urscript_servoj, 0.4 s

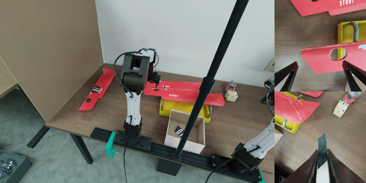R joints -38 87 81 -73 -28 -67, 287 -370 225, 42 27 -87, 53 -85 -1, 16. L joints -1 94 77 -60 2 0, 344 241 158, 21 -3 -98, -1 -100 3, 93. Camera -355 126 725, 72 20 -67, 27 -96 0
servoj([-0.6635, 1.5244, 1.4152, -1.2681, -0.4934, -1.1678]) # right
rq_move(212) # right
servoj([-0.0202, 1.6460, 1.3473, -1.0551, 0.0323, -0.0029]) # left
rq_move(2) # left

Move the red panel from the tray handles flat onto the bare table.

rq_move(254) # right
servoj([-0.0157, 1.6672, 1.3420, -1.0473, 0.0260, -0.0151]) # left
rq_move(1) # left
